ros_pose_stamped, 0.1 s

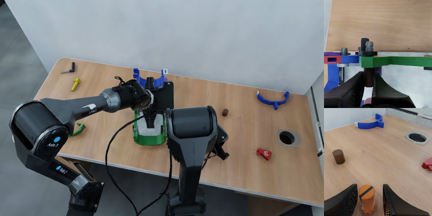R 275 -247 39, 62 -62 -49, -70 -72 3, 34. L 308 -5 103, 49 -15 -86, -87 -20 -46, 14. Camera -178 -117 807, 56 11 -82, 20 -98 1
right_pose: {position: {x: 0.2752, y: -0.2466, z: 0.0386}, orientation: {x: 0.802, y: -0.318, z: 0.464, w: 0.202}}
right_gripper: {position: 0.0342}
left_pose: {position: {x: 0.3079, y: -0.0049, z: 0.1035}, orientation: {x: -0.735, y: 0.625, z: -0.241, w: 0.106}}
left_gripper: {position: 0.0135}

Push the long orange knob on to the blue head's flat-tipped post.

right_pose: {position: {x: 0.2780, y: -0.2460, z: 0.0375}, orientation: {x: 0.801, y: -0.325, z: 0.464, w: 0.193}}
right_gripper: {position: 0.0350}
left_pose: {position: {x: 0.3076, y: -0.0049, z: 0.1033}, orientation: {x: -0.735, y: 0.625, z: -0.241, w: 0.105}}
left_gripper: {position: 0.0000}
